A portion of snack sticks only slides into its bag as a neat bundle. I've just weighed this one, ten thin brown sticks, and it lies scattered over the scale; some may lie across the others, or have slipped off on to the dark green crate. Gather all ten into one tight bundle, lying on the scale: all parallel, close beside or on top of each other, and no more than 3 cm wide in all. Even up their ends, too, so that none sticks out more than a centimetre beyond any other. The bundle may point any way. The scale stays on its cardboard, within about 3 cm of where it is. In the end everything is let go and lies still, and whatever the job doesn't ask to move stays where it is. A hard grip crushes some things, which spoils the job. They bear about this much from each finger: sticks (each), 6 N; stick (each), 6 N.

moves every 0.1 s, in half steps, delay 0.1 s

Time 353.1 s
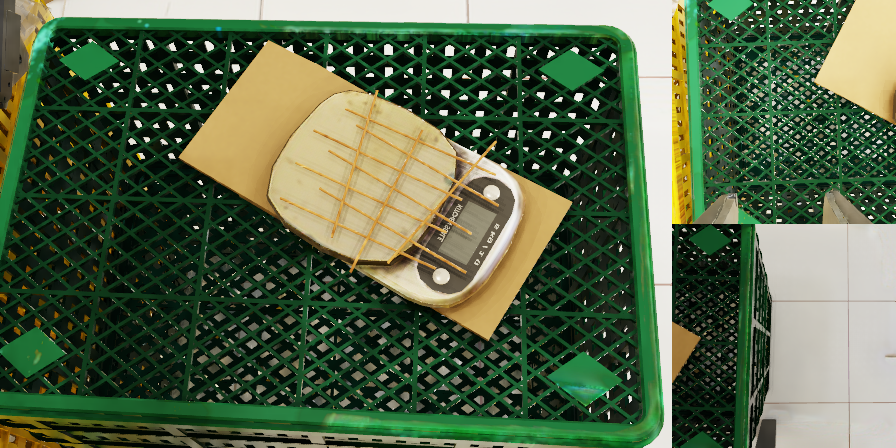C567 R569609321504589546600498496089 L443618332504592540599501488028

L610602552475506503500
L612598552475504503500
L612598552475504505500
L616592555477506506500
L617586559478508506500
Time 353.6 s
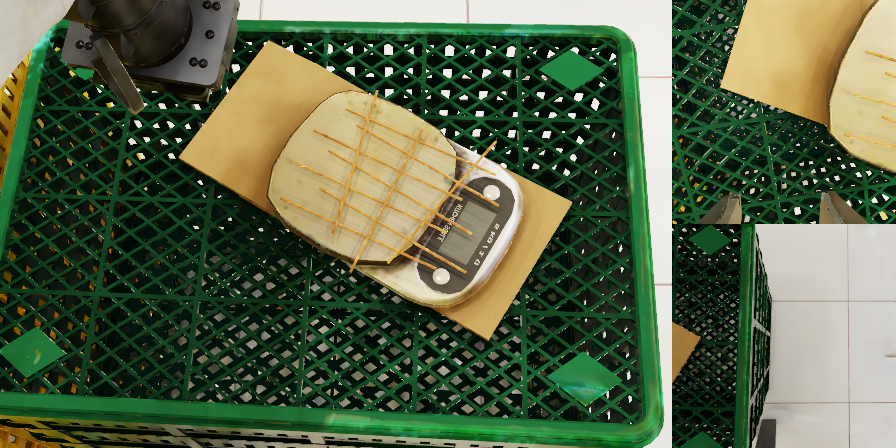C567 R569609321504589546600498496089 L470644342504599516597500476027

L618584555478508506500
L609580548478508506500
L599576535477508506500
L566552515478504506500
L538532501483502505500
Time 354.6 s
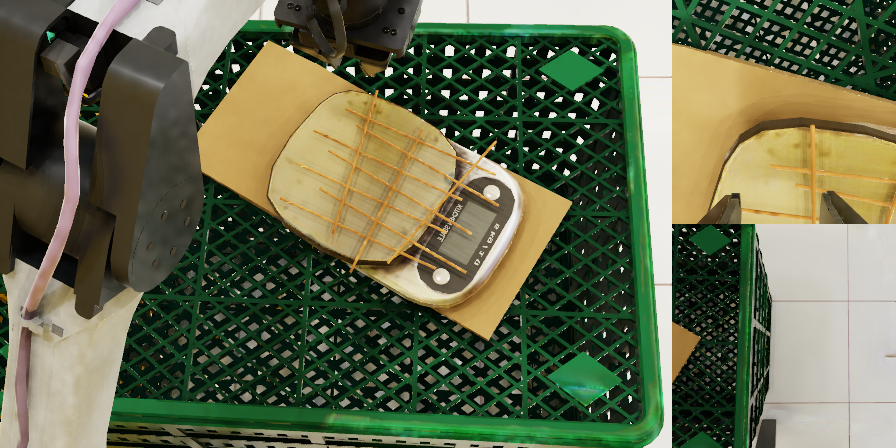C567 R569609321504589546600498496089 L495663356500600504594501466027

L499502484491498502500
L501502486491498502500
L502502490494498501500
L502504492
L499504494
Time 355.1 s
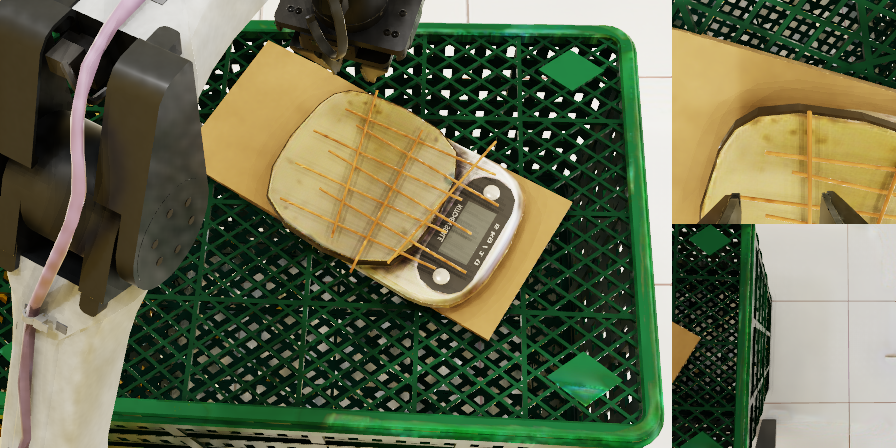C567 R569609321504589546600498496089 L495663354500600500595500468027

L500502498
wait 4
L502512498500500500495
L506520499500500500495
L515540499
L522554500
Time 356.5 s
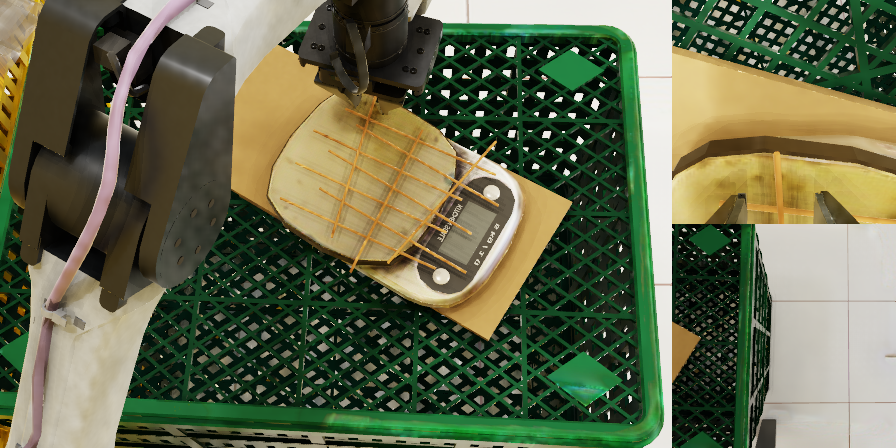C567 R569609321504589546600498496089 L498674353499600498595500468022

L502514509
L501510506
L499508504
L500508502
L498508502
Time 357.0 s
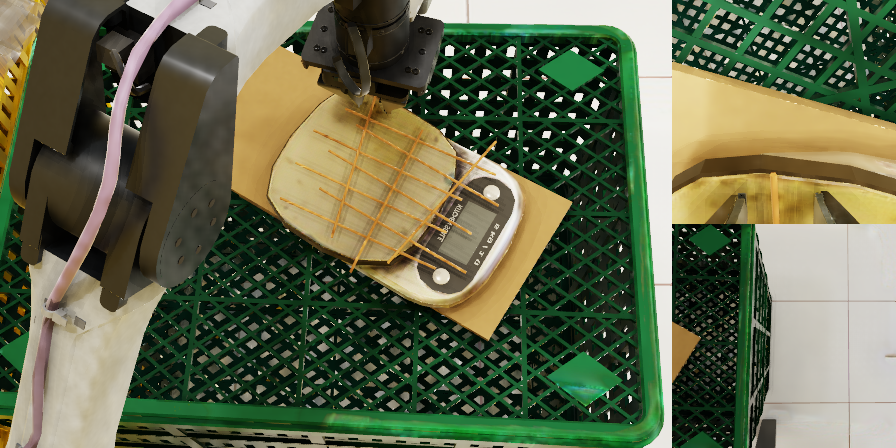C567 R569609321504589546600498496089 L499674353500600499595500468022

L498506502
L500504502
hold
hold
hold
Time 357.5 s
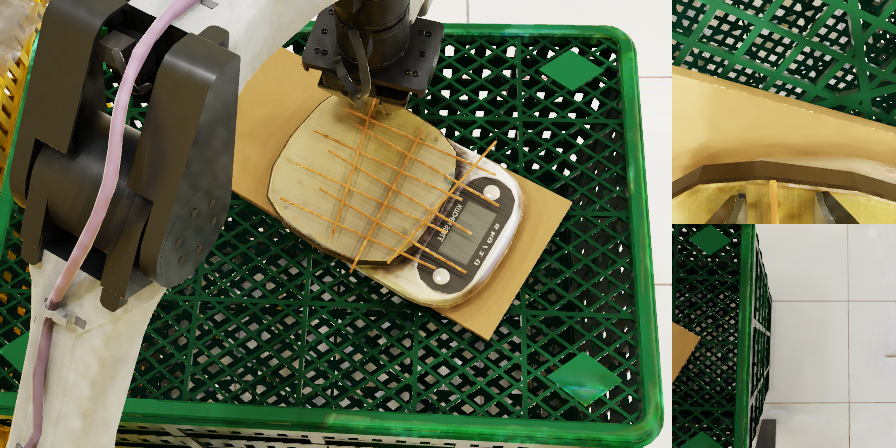C567 R569609321504589546600498496089 L499675353500600499595500469022

L500502500500500500494
L500502500500500500494
L500502500500500500485
L502502498500500500488
L502502498
hold
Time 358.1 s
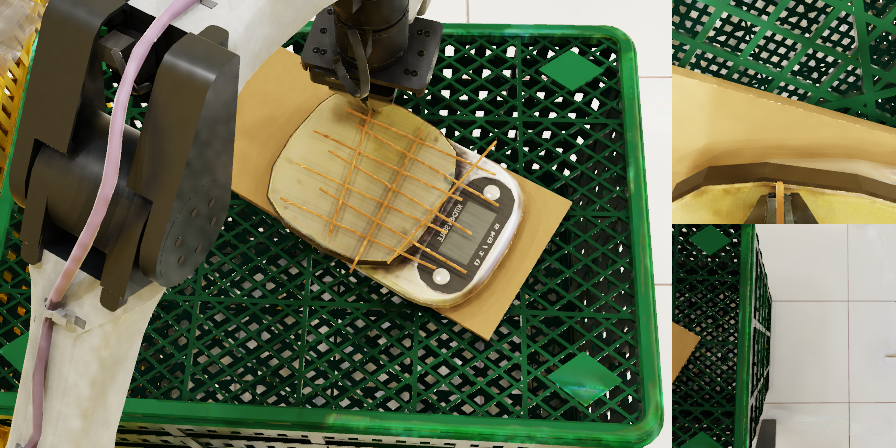C567 R569609321504589546600498496089 L498675354499600500595501469002

hold
hold
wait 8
L500502498500500500515
L500502498500500500515
L496502501500500502496
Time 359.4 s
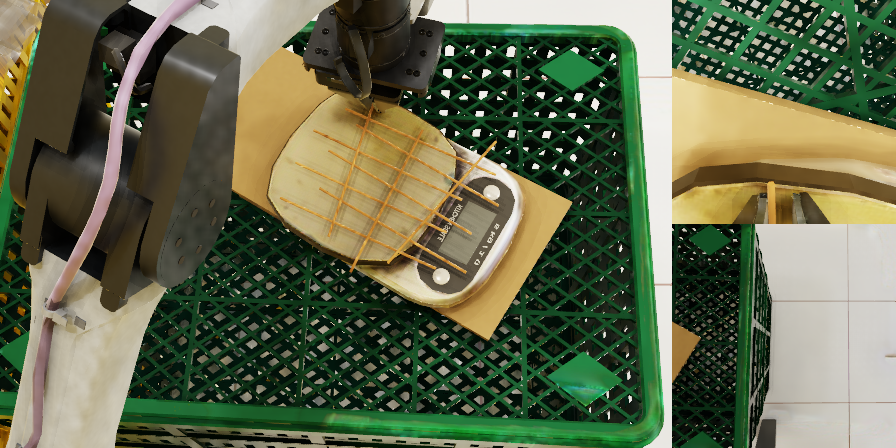C567 R569609321504589546600498496089 L499675353501600500595499469012

L487502504501500504489
L491502502
hold
hold
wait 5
R484512499498502500460 L498496500
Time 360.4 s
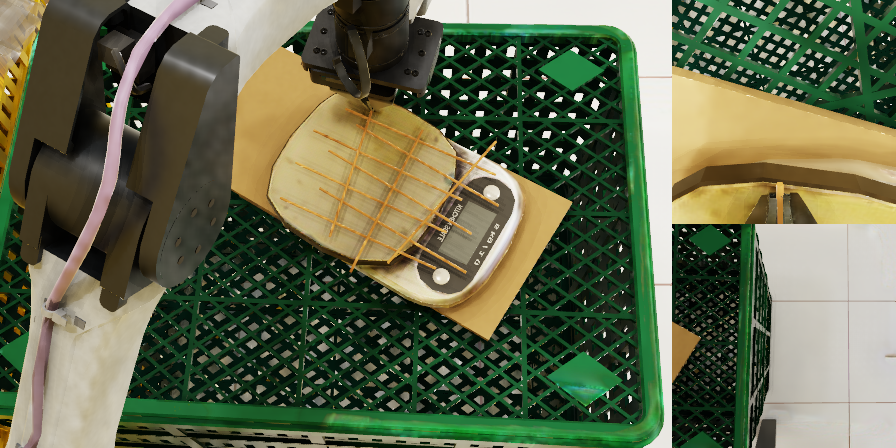C567 R569609321504589546600498496089 L498675354500600500595500469002

R467522500494506501460 L498490500
R431550497485514501460 L496472501
R403568496481522502471 L493454503
R385584494479530502481 L471442511500498500500
R385588494477540502494 L448432525
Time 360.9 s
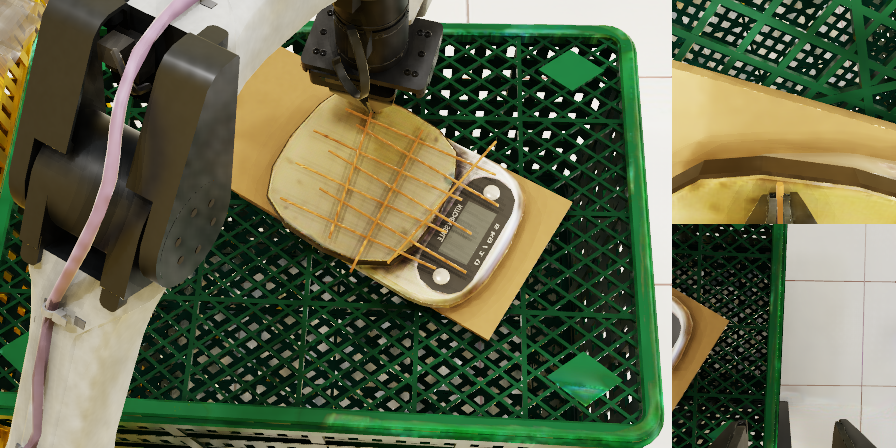C567 R555618321502592538600499497025 L498674353500600499595500469002

R386594500477546502500 L417438539504496501500
R385598502477548504500 L386442551506494501500
R384598500477550504500 L375442557508494502500
R382594500478548506500 L377440558510496500500
R378594499478546506500 L400438546510500500500
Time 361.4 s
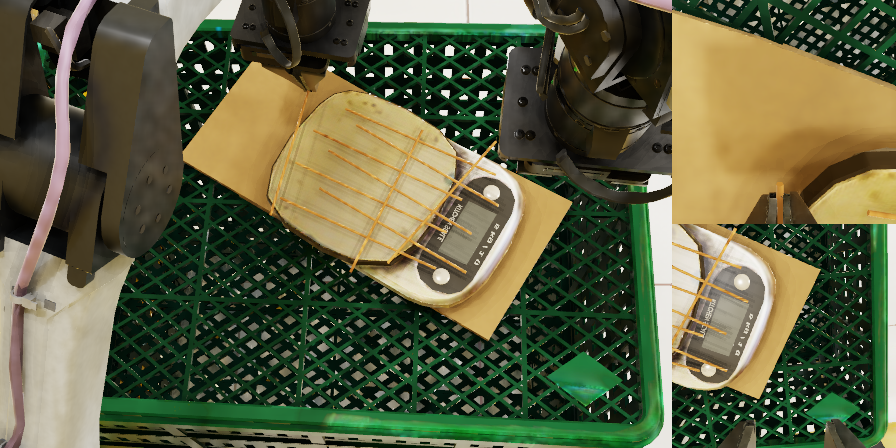C567 R527638321505598519598498481022 L482673359500600495597499476002

R374592500478546508500 L421436540510504500500
R369586501479542512500 L454438530512506500500
R367578503481540515500 L473444521512506500500
R394558500485534513500 L485452513510506502500
R419542499490528510500 L488452512510506502500
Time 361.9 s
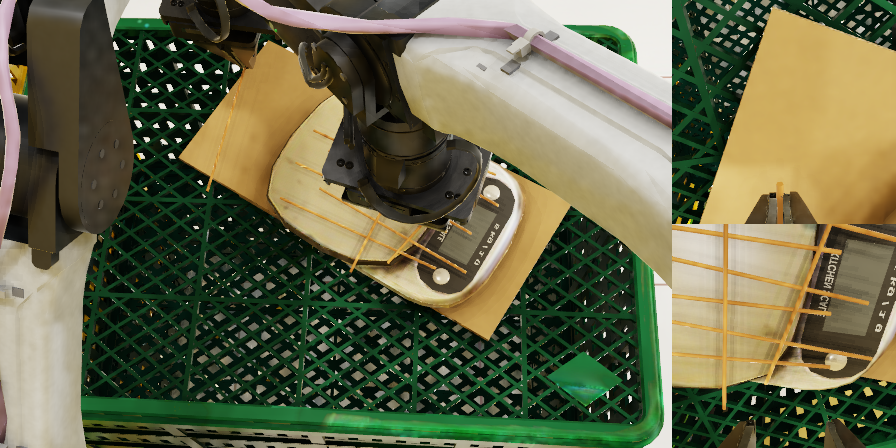C567 R502658321504600503592498462022 L470671364500600495598499478002

R456518496493520507500 L489452512510504502500
R478502498495514503500 L489452512510504502500
R493496497498508500500 L489452512510504502500
R499496496 L490454510510502502500
R501498494 L492462509508502502500
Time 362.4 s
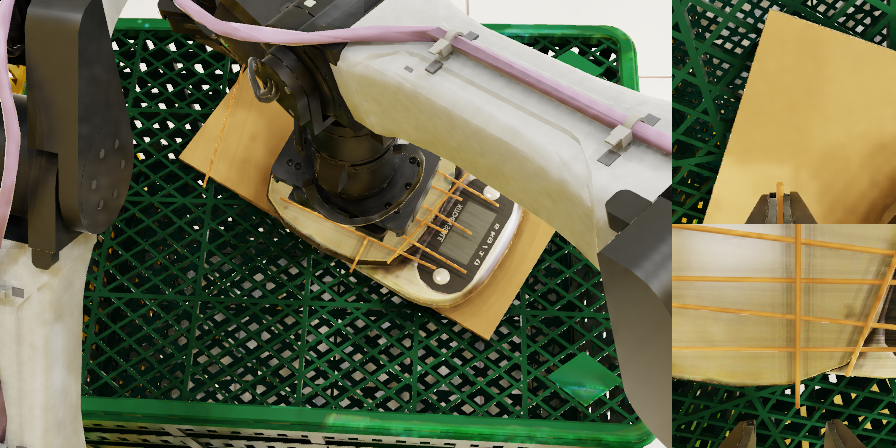C567 R494662322499600500588501453022 L470669364501600496597498476002

R501498494 L493472505
R502500492 L493486505
R503500493 L494500501
R508502491497500495500 L496504501
R507502495 L496506501
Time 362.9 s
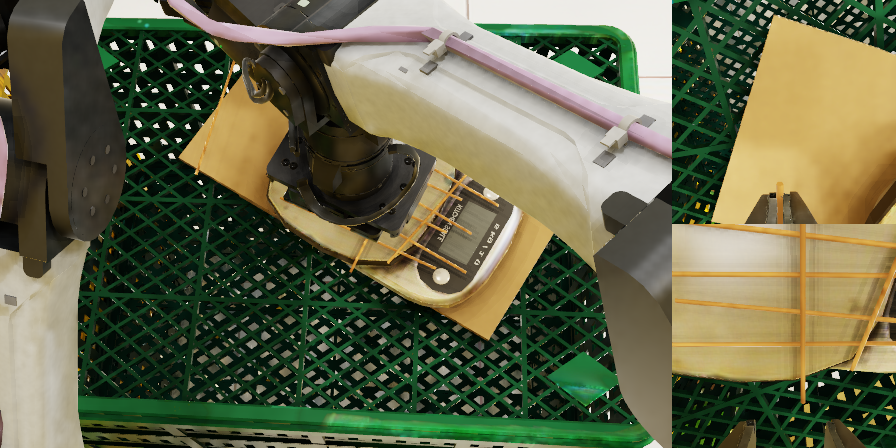C567 R493662321499600500588501452022 L470664365500600499597499475002

R504500499 L498506502
L500504500
L502504500
L502506500
L502504500
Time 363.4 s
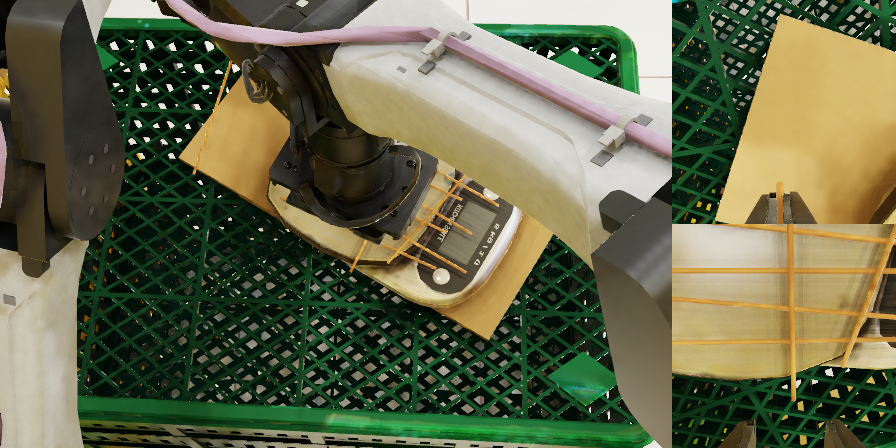C567 R494662321500600499588499452022 L469664365500600499597500475002

L502504500
L502504500
R500510498 L502504500
R499520496500498500500 L502504500
R496540491 L502504500
R495558485498496500500 L502504500
R497564485 L502504500
R496558491500496502500 L502504500
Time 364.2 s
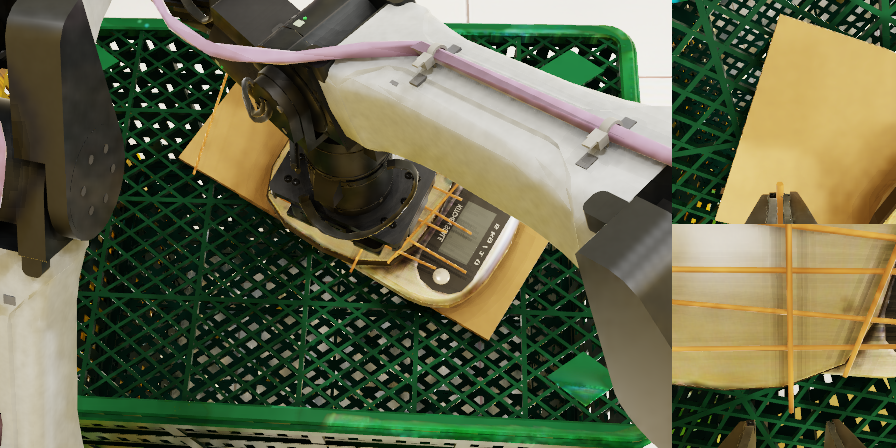C567 R494668319502600498589497454022 L469664365500600499597500475002

R494542499 L500504500
R494532501 L502504500
R494522501 L500504500
R498518498
R499514496
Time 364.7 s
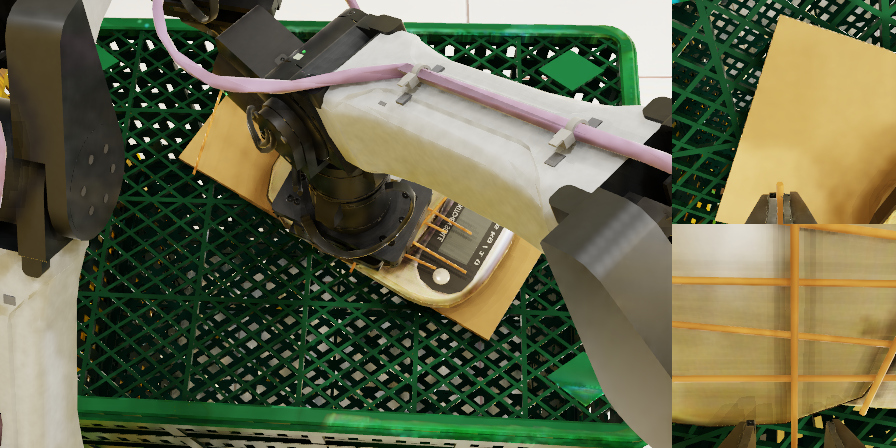C567 R493672319501600499589499454022 L469664365500600499597500475002

R501514494
R502514492
R502514492
R502510492 L500504498
R499506496
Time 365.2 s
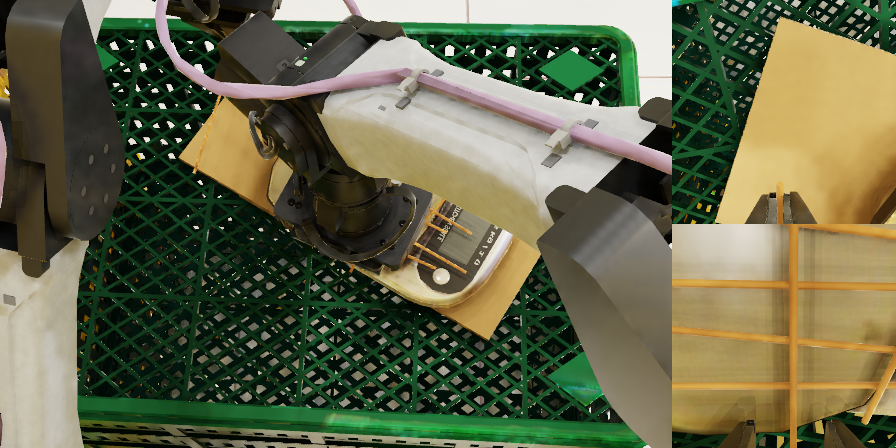C567 R493673319501600499589499454022 L469664365500600500597500475002

hold
hold
hold
hold
hold
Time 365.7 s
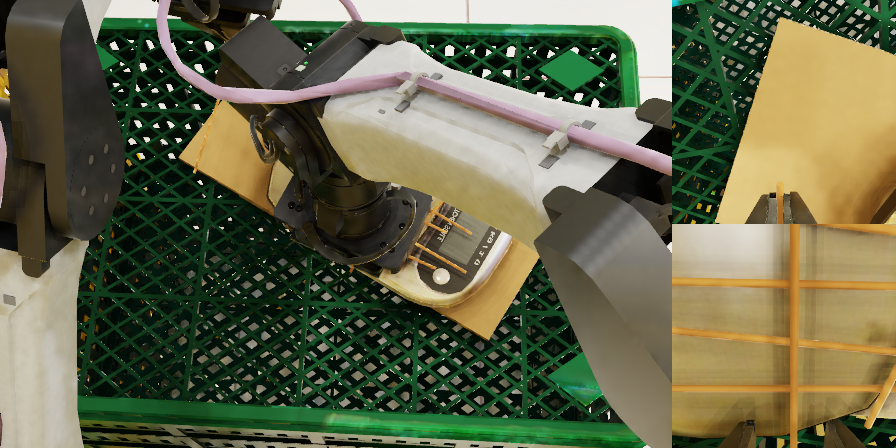C567 R493674319500600499589499454022 L469664365500600500597500475002

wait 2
R502500500500500500495
R502500500500500500495
R502500500500500500485
R500500502500500500487
R500500502500500500495
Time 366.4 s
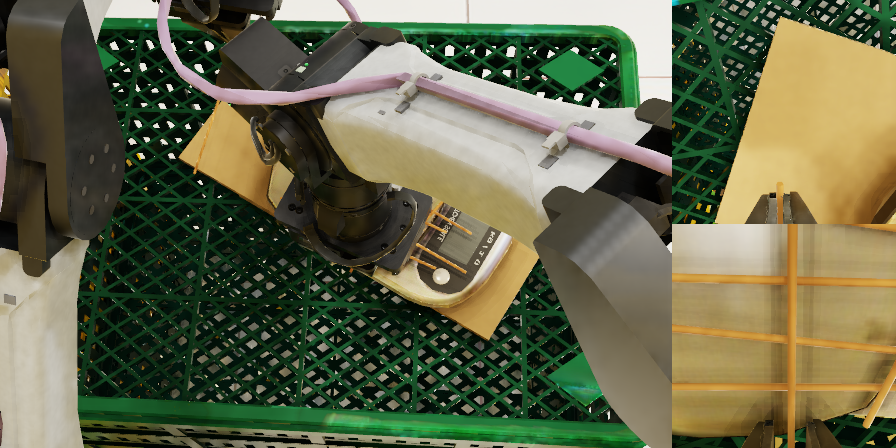C567 R493674318500600499589499455006 L469665365500600500597500475002

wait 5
R500490502
R500480502
R503464505500492500500
R506448509500482500500
R518448522502452500500
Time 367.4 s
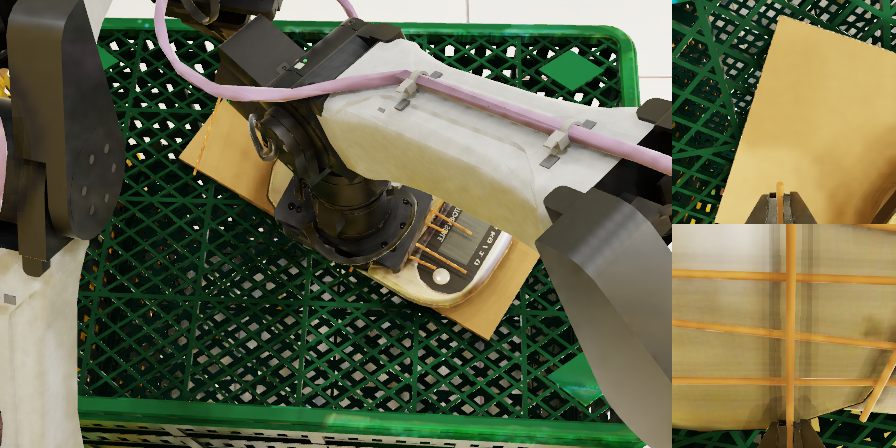C567 R493673318501600498590499457001 L469665365500600499597500475002

R531454528502426500500
R546466537502402500500
R549468542502386502500
R546470546502376502500
R542470547504368503500
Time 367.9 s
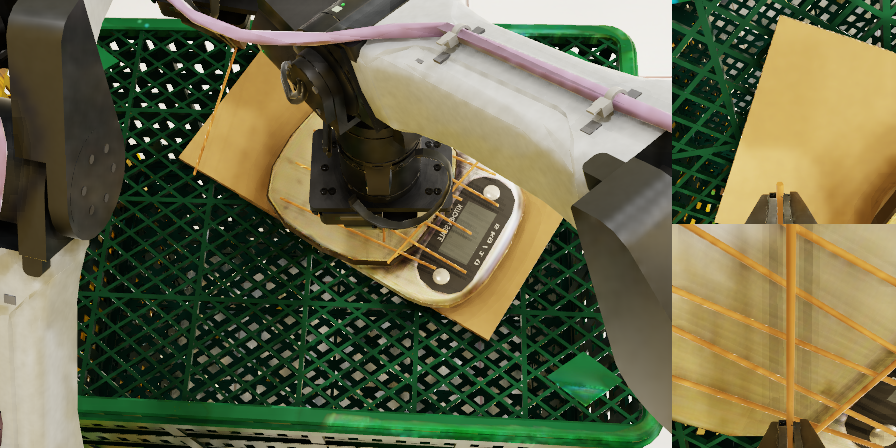C567 R500669324501600497600499502001 L469665365500600499597500475002

R542474547504366503500
R542480545502366502500
R538486538500382500500
R530490532500398500500
R519492518500430498500
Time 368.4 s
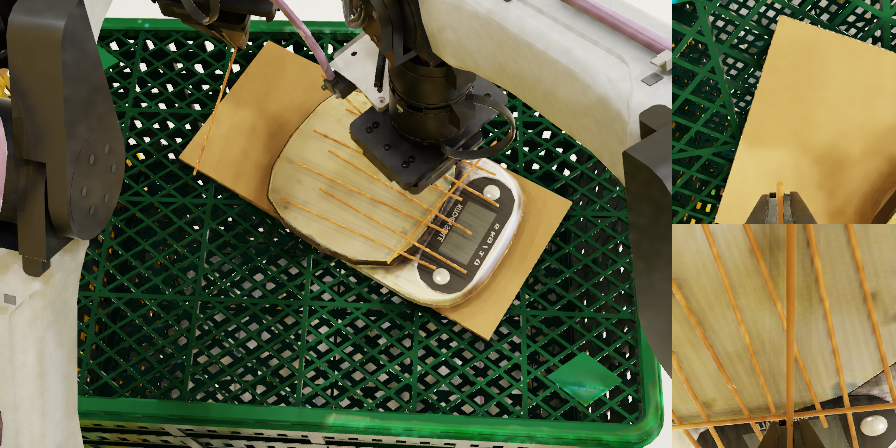C567 R509667334500600499568500573001 L469665365500600499597500475002

R511492508500456500500
R503490505500476500500
R501490504500488500500
R501490504500494500500
R501490504
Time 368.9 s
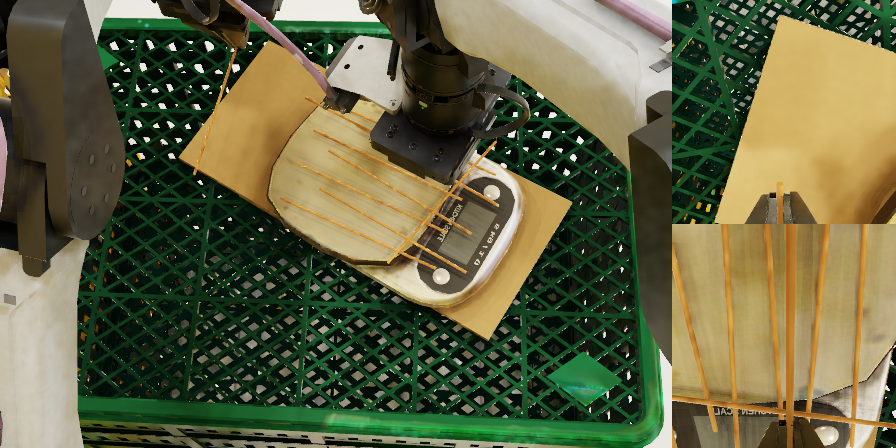C567 R510667334501600499553500585001 L469665365500600499597500475002

R502492502
hold
hold
hold
hold
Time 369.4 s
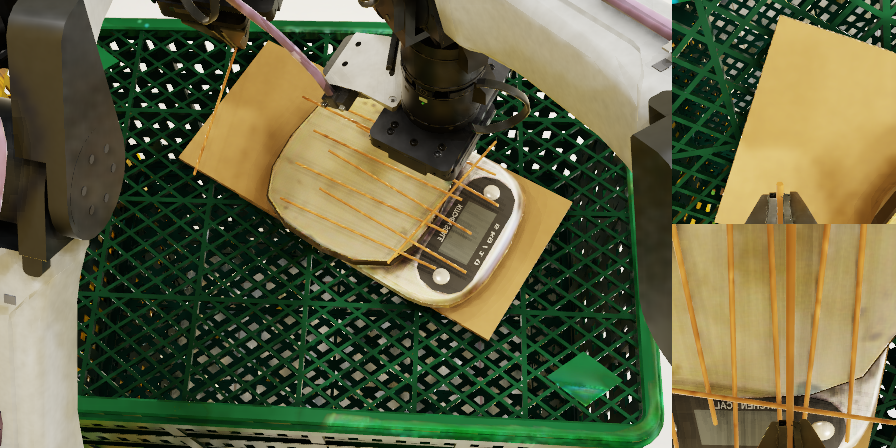C567 R510666334501600499552501585001 L469665365500600499597500475002

hold
R500508502
R500516502
R499530504500502498500
R499544504498504498500
R502548502
R502546498
R502532498500504498510
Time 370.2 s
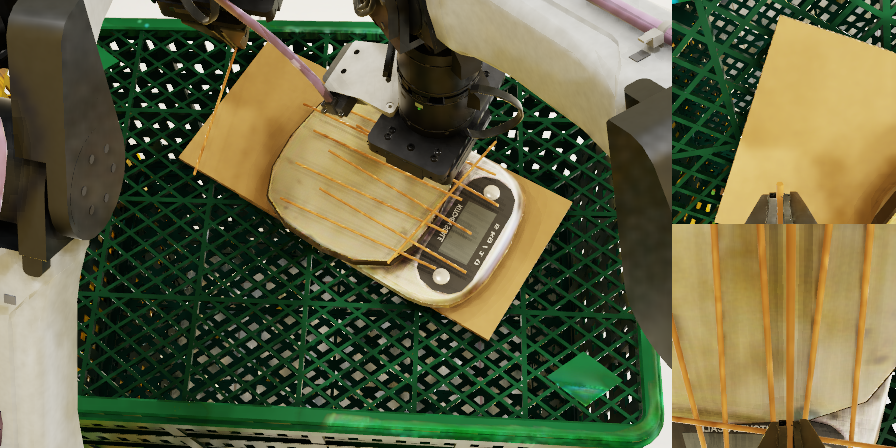C567 R510671335502600497552501585001 L469665365500600499597500475002

R502520500502504500510
R502514500502504500506
R502514498
R503506496
R503500494
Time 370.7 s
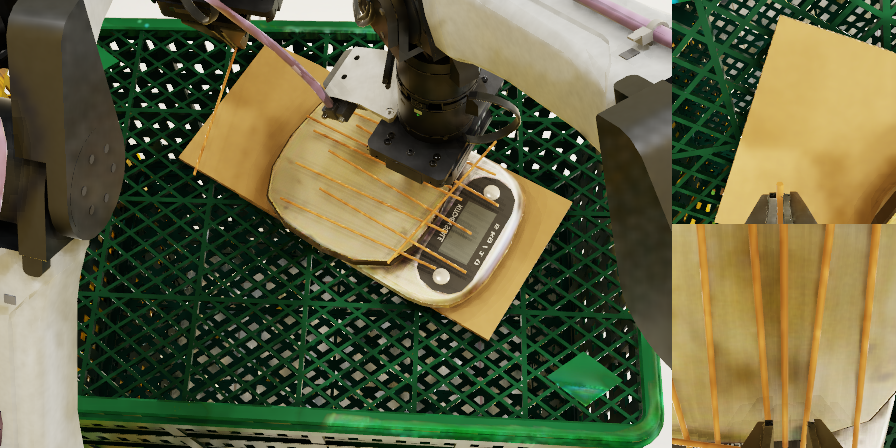C567 R510672335502600498552501585010 L469665365500600499597500475002

R507484497500518500512
R508468500500532500512
R516464503500566500506
R520460510502596500500
R526462513504622501500
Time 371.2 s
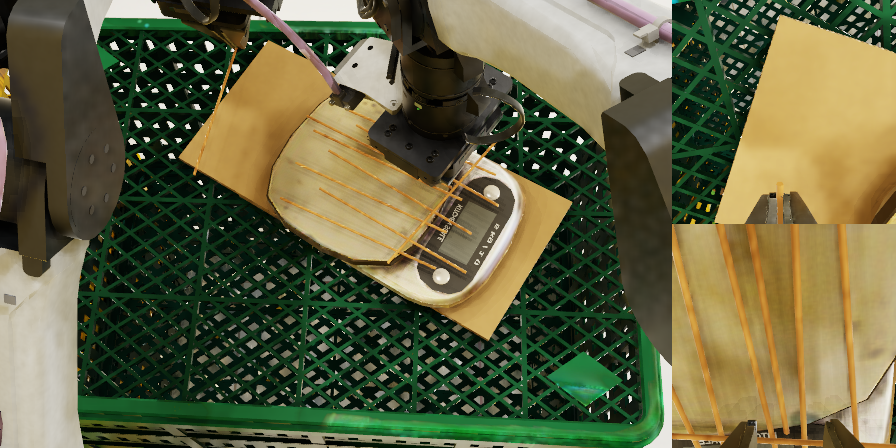C567 R511671336502600497567501575022 L469665365500600499597500475002

R528464512504636501500
R526464513506642501500
R524460515508646502500
R521458516510648502500
R521456516510648502500
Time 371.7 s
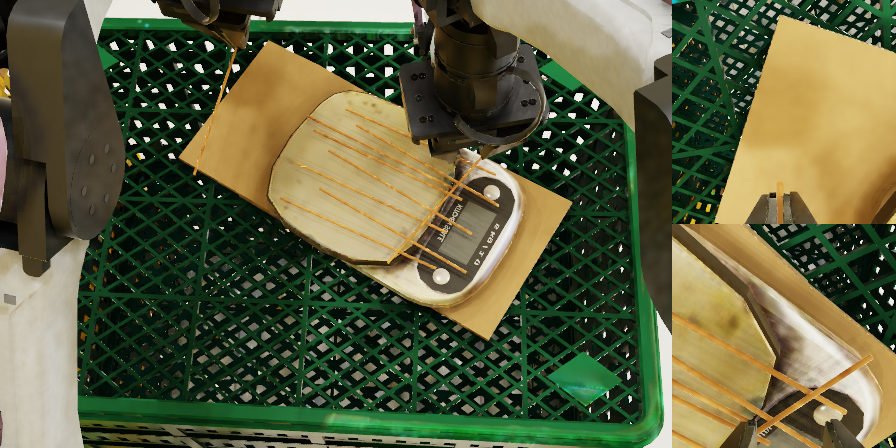C567 R517669338503600495600497504022 L469665365500600499597500475002

R519456516510630502500
R516456513510612502500
R508460510509576504500
R503462507509548504500
R499464506507526503500
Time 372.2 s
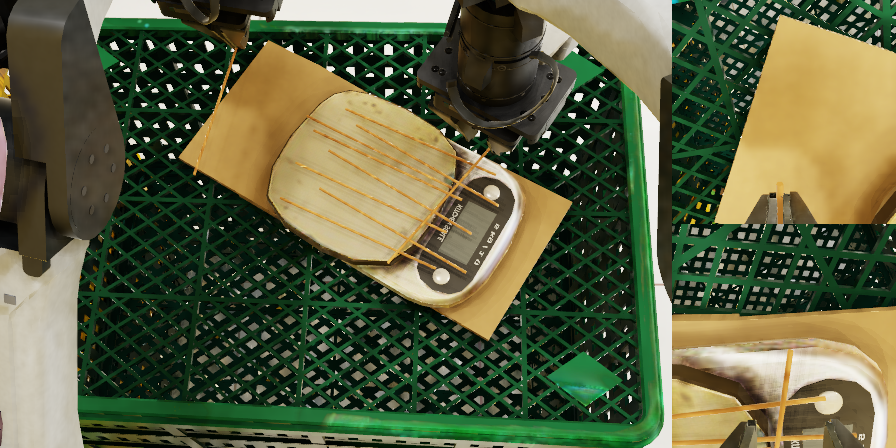C567 R521668340502600495579496438022 L469665365500600499597500475002

R499466504507516503500
R499466504507510503500
R499468504507506503500
R499472504507504503500
R499482504
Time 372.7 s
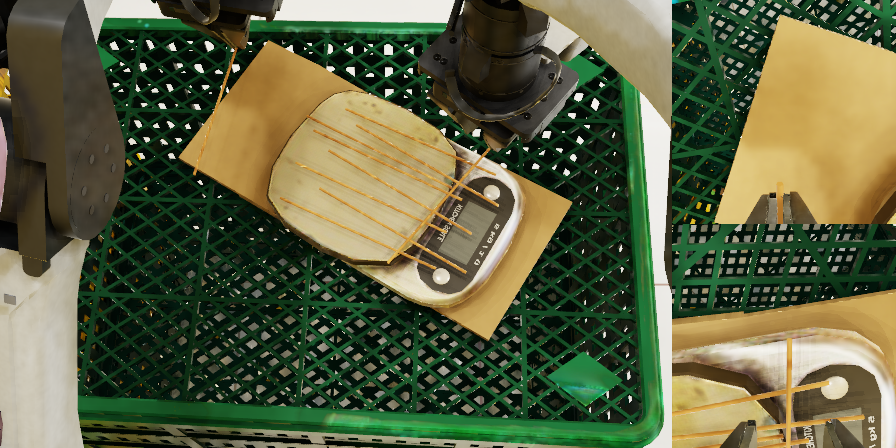C567 R521664341500600498575499433022 L469665365500600499597500475002

R500494502
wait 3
R502512500
R504522501
R507542503
R509560504
R508566502
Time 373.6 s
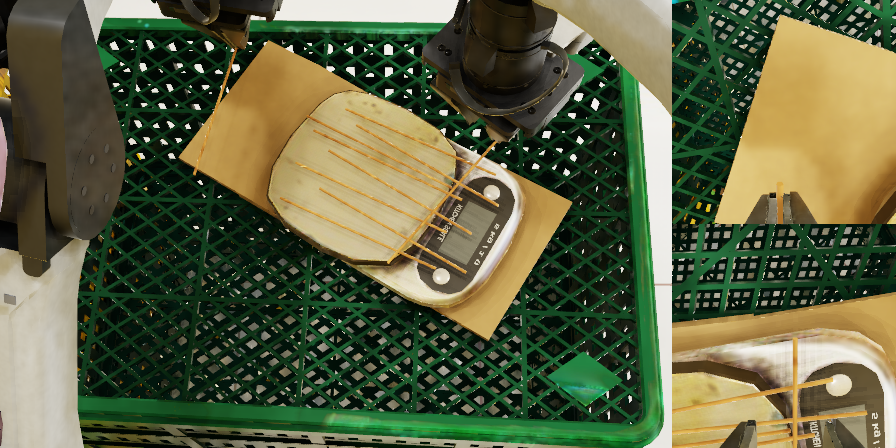C567 R521664341499600500573501432022 L469665365500600499597500475002

R504566503
R500558502
R500556500496496497500
R500548498494496497500
R501542496494496497500
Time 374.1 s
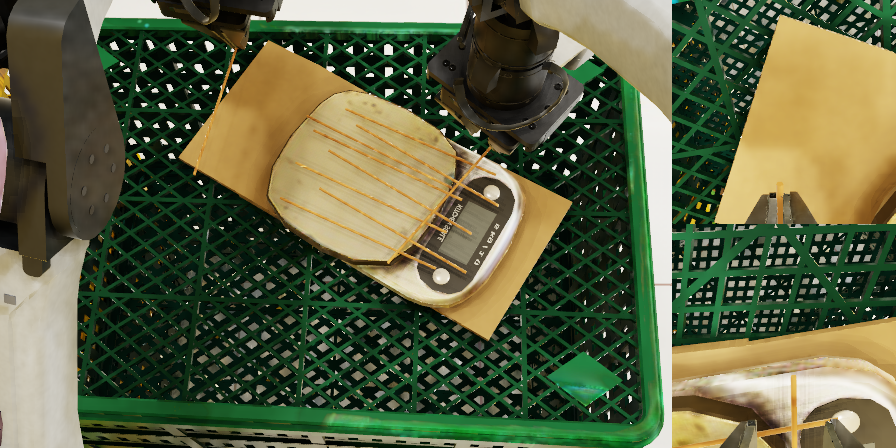C567 R522670342499600502573502432022 L469665365500600499597500475002

R502538492494494497500
R503536493494496497500
R504536491493496497500
R504534491493496497500
R503530493494496497500
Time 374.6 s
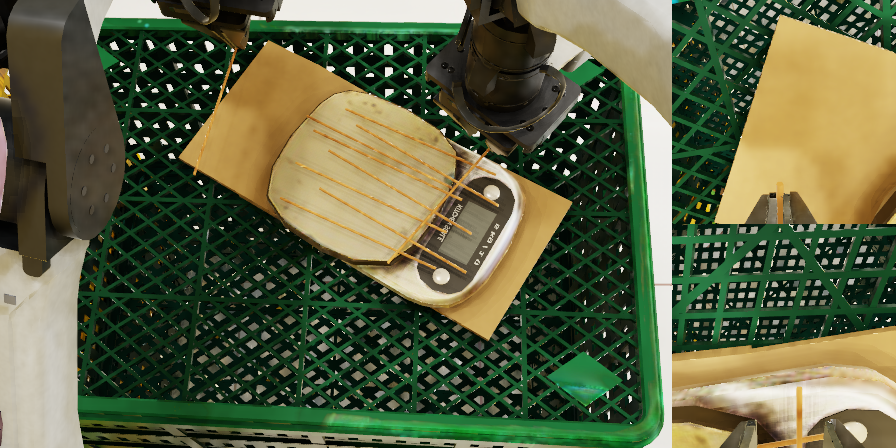C567 R522672342499600501573502432022 L469665365500600499597500475002

R501520494
R500506498
hold
hold
hold
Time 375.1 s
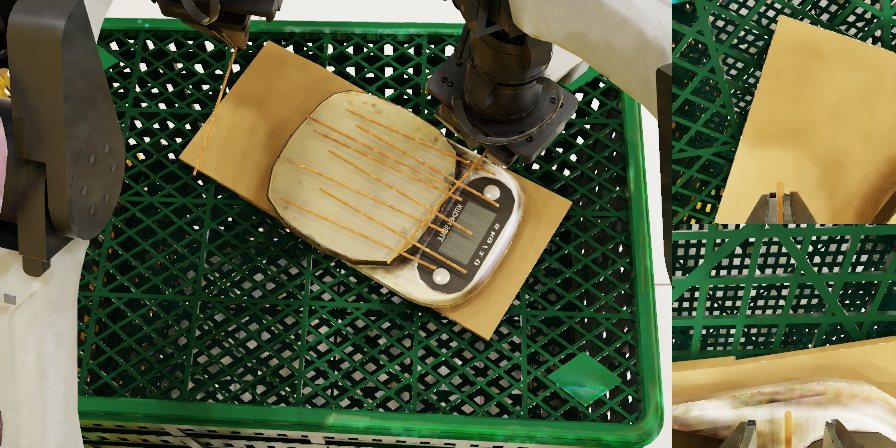C567 R522675341499600499574500433022 L469665365500600499597500475002

hold
R502498500500500500495
R502498500500500500495
R502498500500500500486
R500498500500500500488
R500498500500500500495
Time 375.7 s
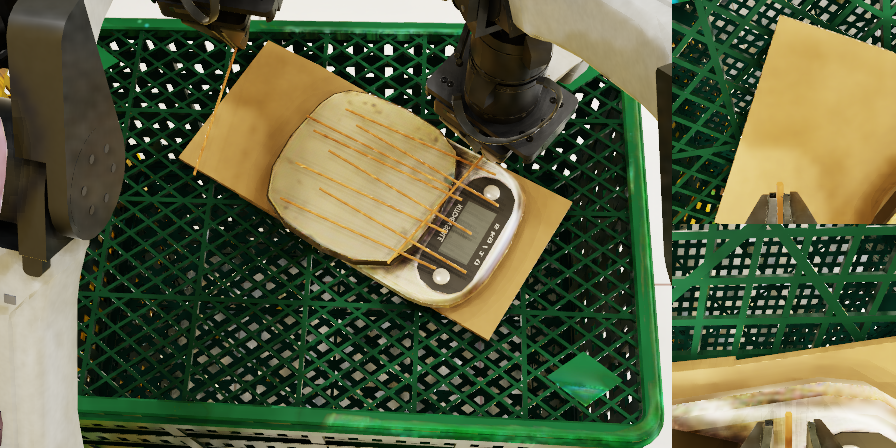C567 R522675342499600499574500433006 L469665365500600499597500475002

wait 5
R500490498
R502482498
R512466490500496500500 L502500498500496500500
R519450485500492500500 L503500496500494500500
R543442468502478500500 L513502484500470500500
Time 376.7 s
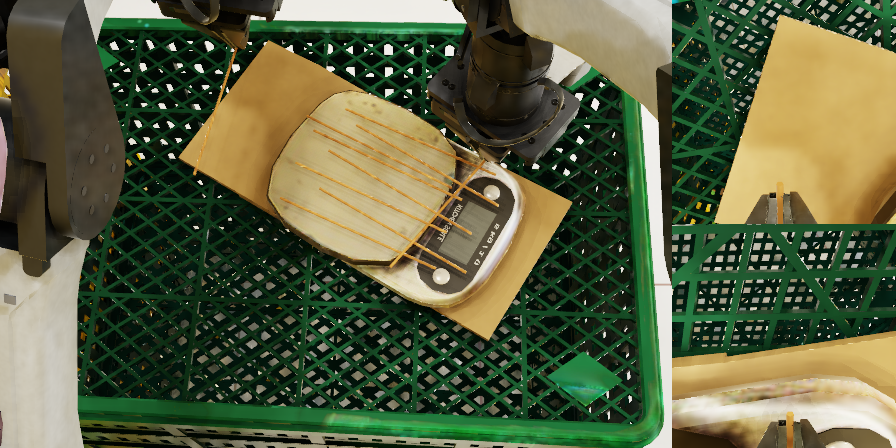C567 R523674340500600497575498434002 L469665365500600499597500476002

R560438451504466501500 L524502472500450500500
R573450437502458500500 L539496459502420500500
R574464435502452500500 L554480453508402500500
R552478453502460500500 L562466455515386499500
R530484469502470500500 L561460459518378499500
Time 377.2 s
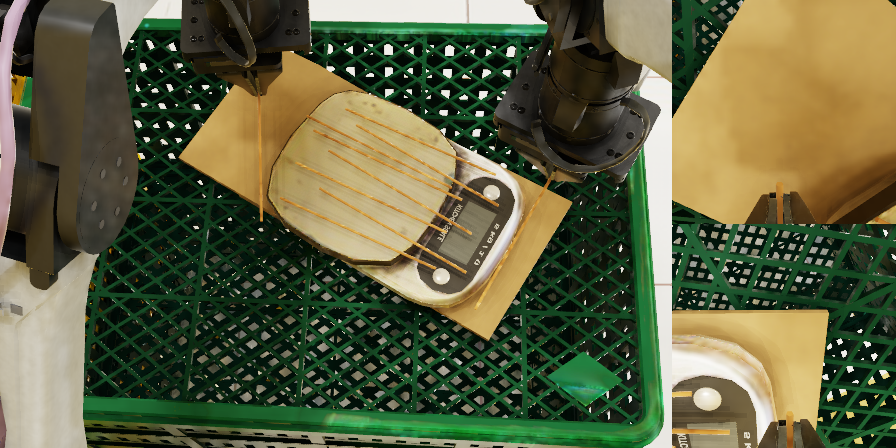C567 R537666329500600498587499450001 L475671354497600492598504517002

R510486490504480501500 L559464460516374499500
R501490496502488502500 L555472458515374499500
R500490498502494502500 L545476466513392498500
R498490498 L536474474511410496500
R498490498 L522472492511438496500
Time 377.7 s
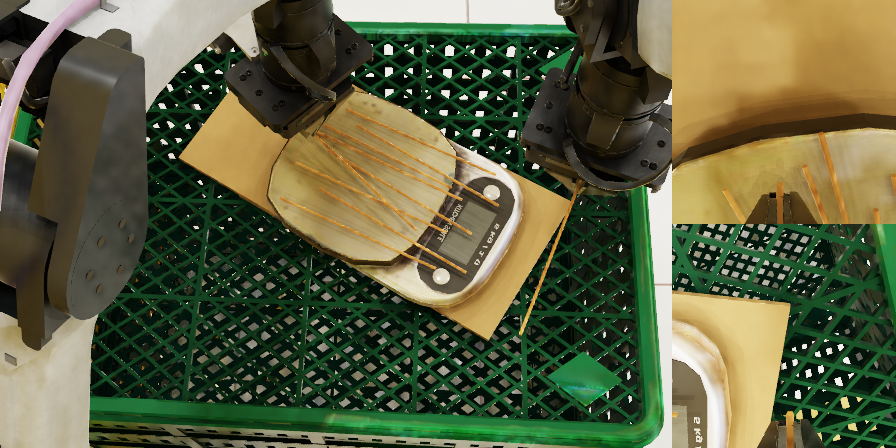C567 R538666328500600498591499458001 L485671345498600495567505574002

R496490497 L512470500509460496500
R498490498 L507470503509478496500
R498492498 L506470501507488495500
R498494500 L506470501507494495500
L504470501507496495500
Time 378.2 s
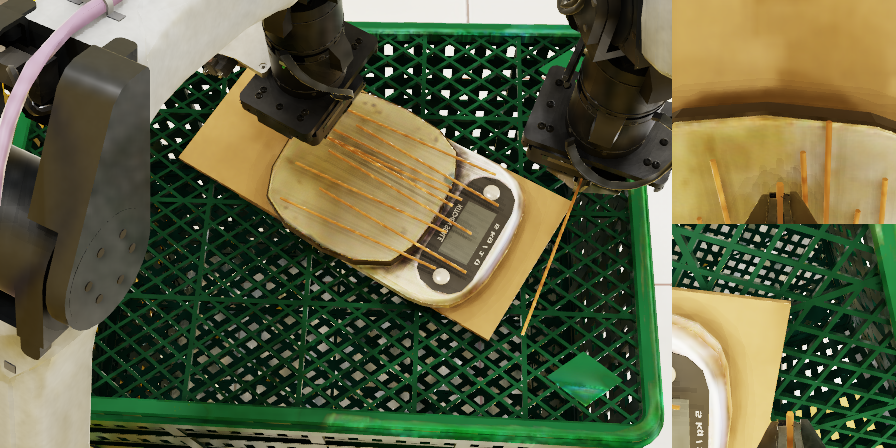C567 R538665328500600499591499458001 L486670345498600497555504583002

L504474501507498497500
L504484499
L503496496
L500504498
L498504498
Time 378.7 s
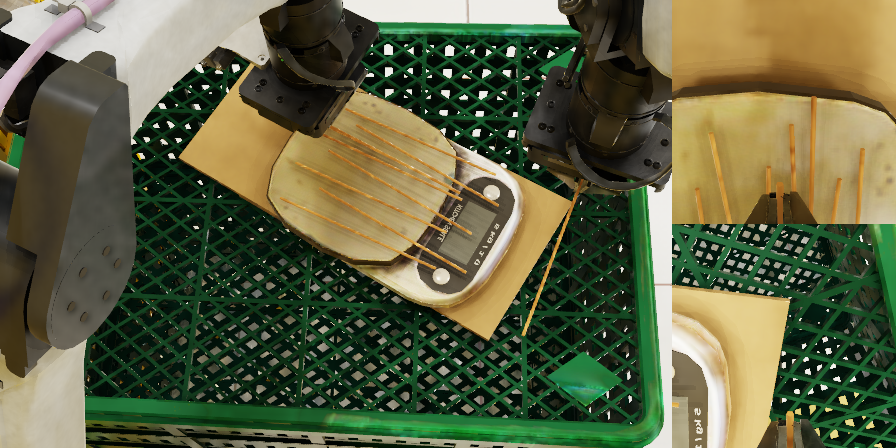C567 R538664328500600498591499458001 L487666345500600500554500584002

L496504499
L496504499
L498504500
L498504500
L498504500
L498504500
L498504500
L498512500
L498518500
L498532500499502504500
L501542504
L503544507
L502544509
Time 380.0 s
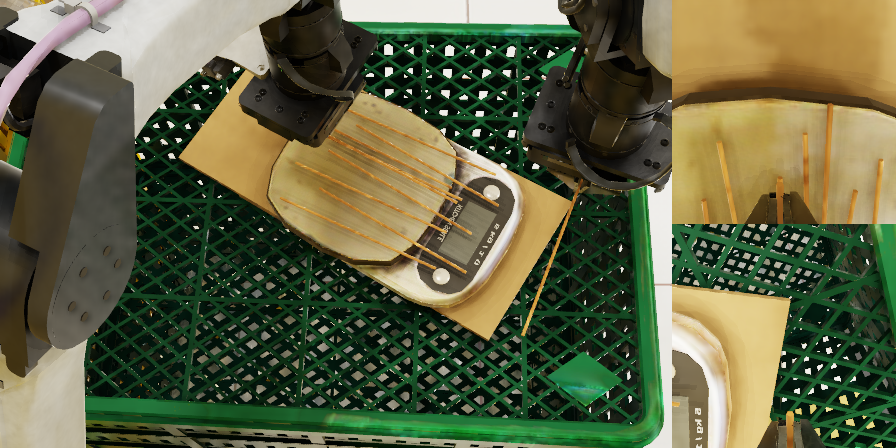C567 R538664328500600498591499458001 L486669344499600499554501584002

L502534509504502503509
L504522509504502503509
L504516509504502503506
L503514507
L503510507502502502540
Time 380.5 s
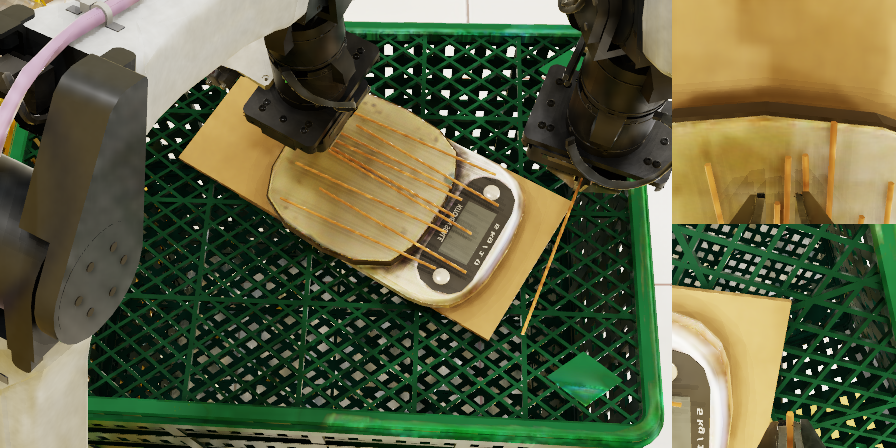C567 R538664328500600499591499458001 L486672344499600500554500584010

L501508504500502502540
L510502500500500502540
L519496496500500500529
L535496486500500500519
L549496481500498500505
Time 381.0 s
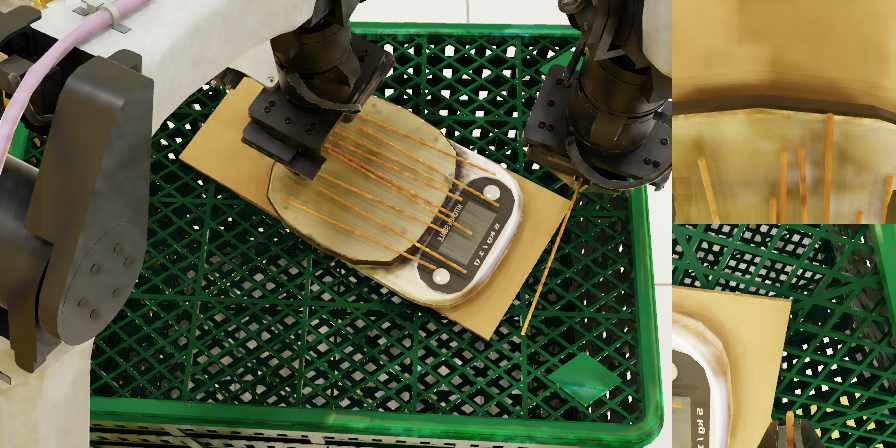C567 R538664328500600499591499458001 L488673343499600500555500583077

L558496476
L559496477
L555498480498492498500
L550502481498492498500
L539508487498492498500
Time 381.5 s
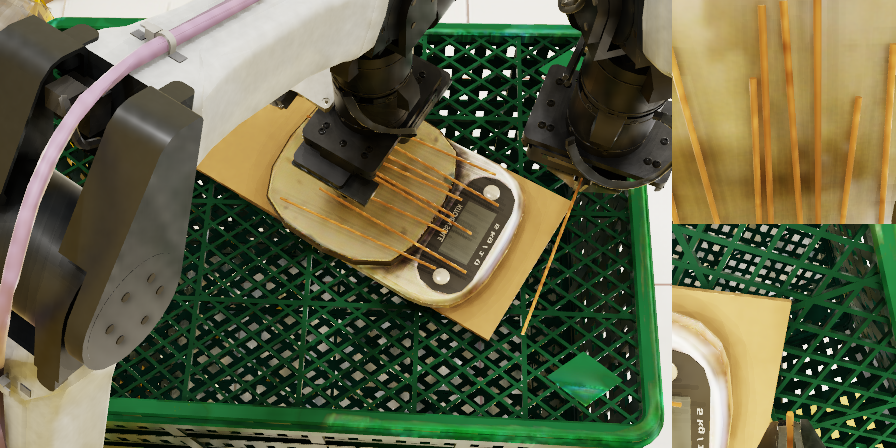C567 R538664328500600499591499458001 L499672338499600501556500583077

L530516492498492498500
L521520498498494498500
L513522505498494498500
L509518506
L509516504
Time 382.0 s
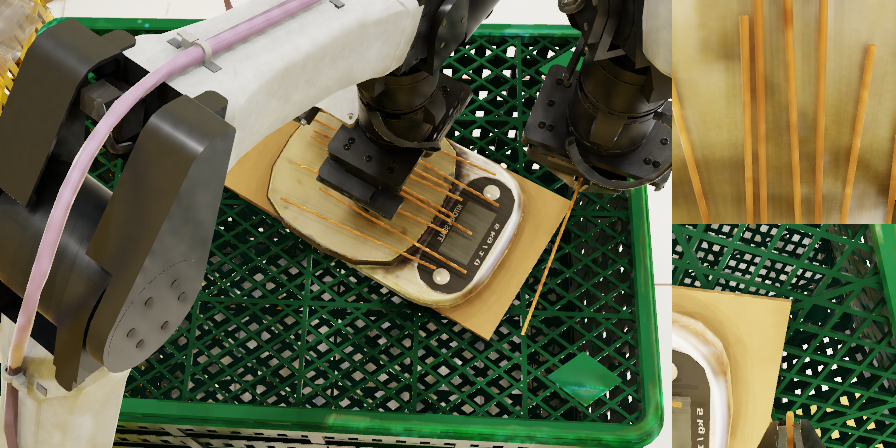C567 R538664328500600499591499458001 L502675336498600500554501584077

L507514503
L507514503
L507514503
L508512502
L508514502
L508512502
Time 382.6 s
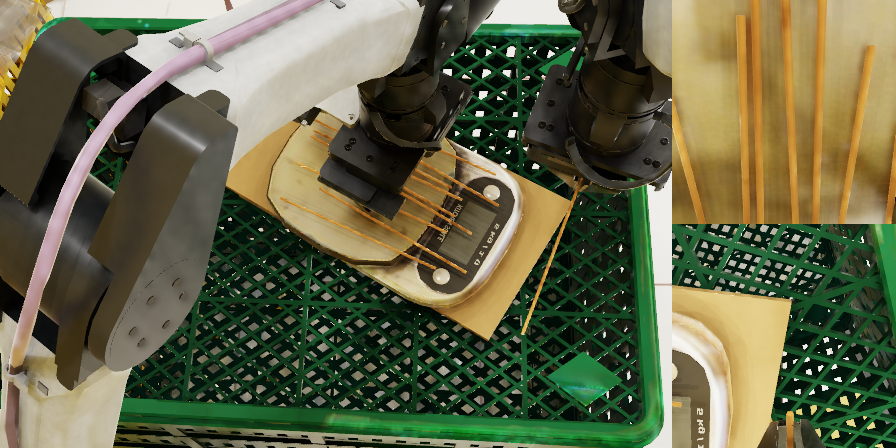C567 R538664328500600499591499458001 L502675336499600500554501584077

L506512503
L506512503
L506512503
L506512503
L506512503
L504512503
L504512503
L504512503
L504512503
L502510502
L502508500
L500506500500500500490
L500506500500500500490
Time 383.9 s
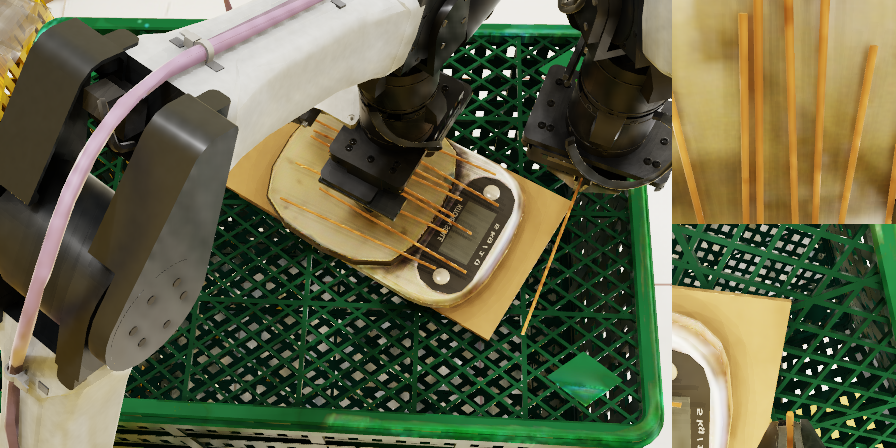C567 R538664328500600499591499458001 L503675336499600501553500585073

L498506498498500502484
L495504493496502501489
L492504488495502503484
L489504484493502505489
L487504483493502505484
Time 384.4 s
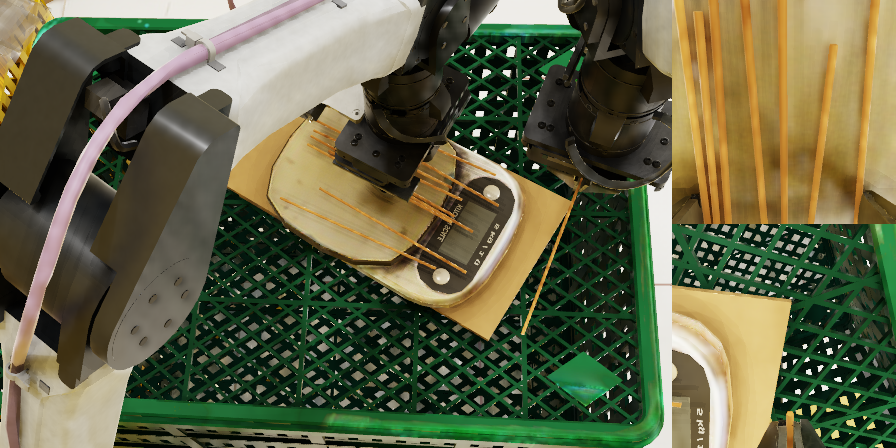C567 R538664328500600499591499458001 L504675338501600504552496585051

L485504481491502506489
L485504481491500506484
L487504483493500505490
L490502488495500503485
L493502493498500502490
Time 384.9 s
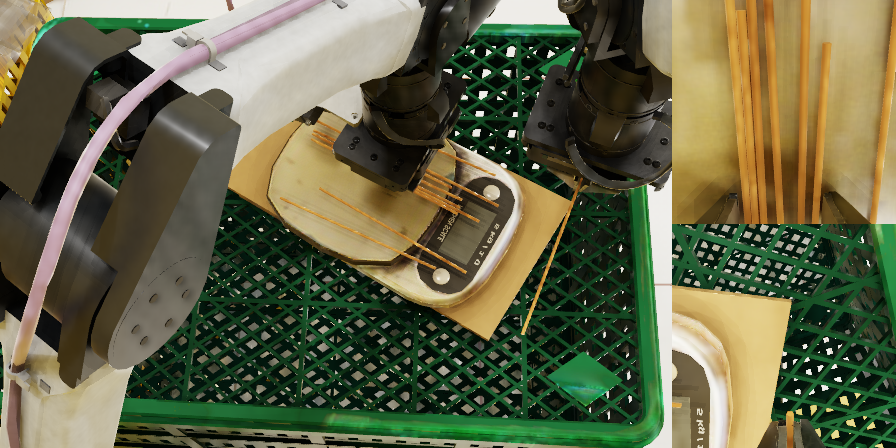C567 R538664328500600499591499458001 L503675337500600500552500585023

L496502497500500502494
hold
L498502500500500500512
L498502500500500500513
L500498502502500500508
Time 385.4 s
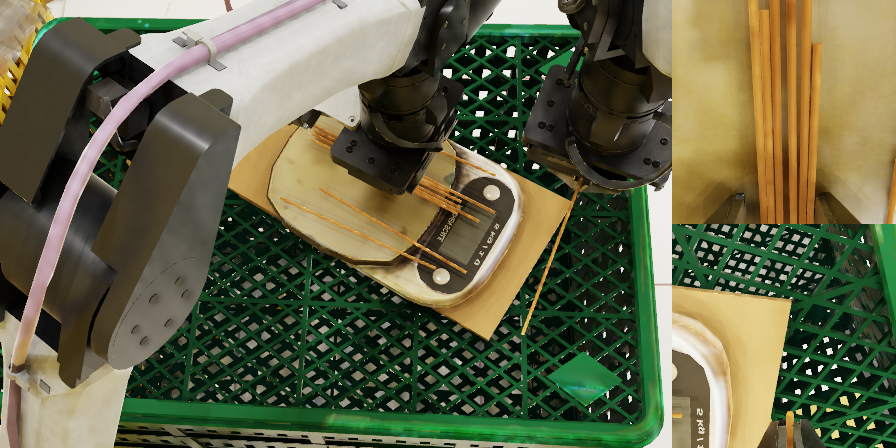C567 R538664328500600499591499458001 L502675335499600499552502585027

L504496509
L504474509
L504452509
L496436501504508499500
L497418504509514494500
